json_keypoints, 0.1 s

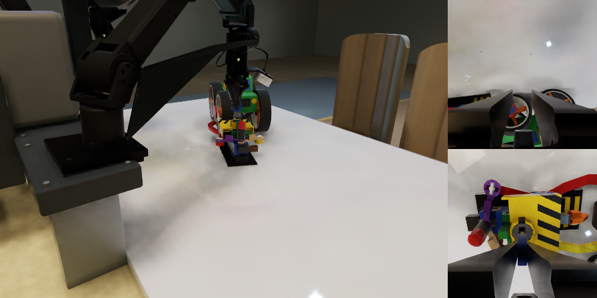R 433 -36 152, 0 2 -100, 50 86 1, 9. L 248 278 223, 42 0 -91, 41 89 19, 23. Camera -146 -737 383, 56 74 -37, 79 -61 0
{"right": {"points": [432.7, -37.6, 271.8, 425.7, -48.1, 151.6, 440.1, -23.4, 152.1]}, "left": {"points": [197.1, 277.9, 331.9, 256.7, 296.9, 227.2, 239.2, 258.5, 219.1]}}

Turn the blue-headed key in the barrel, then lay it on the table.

{"right": {"points": [431.8, -36.1, 269.6, 428.2, -43.9, 149.5, 438.2, -26.6, 149.7]}, "left": {"points": [197.1, 277.9, 332.2, 256.7, 296.7, 227.6, 239.5, 258.8, 219.6]}}
